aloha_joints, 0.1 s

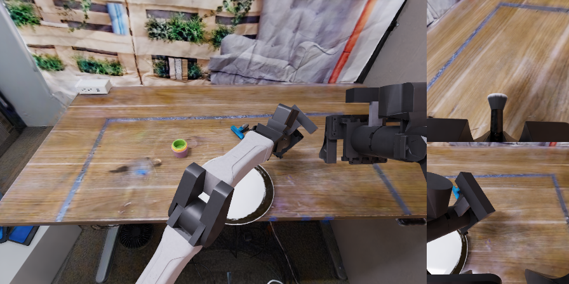R joints 1 72 72 -41 0 1, 339 -247 229, 75 1 -66, 0 -100 -2, 74. L joints -41 151 139 -26 2 23, 515 -179 70, 58 -54 -61, -80 -53 -29, 14. Camera -5 61 641, 70 -2 -71, -4 -100 0
[-0.710, 2.630, 2.426, -0.456, 0.029, 0.399, 0.19, 0.011, 1.259, 1.254, -0.713, -0.006, 0.013, 1.00]

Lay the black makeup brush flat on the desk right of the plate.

[-0.726, 2.722, 2.476, -0.325, 0.192, 0.005, 0.00, 0.011, 1.259, 1.254, -0.713, -0.006, 0.013, 1.00]
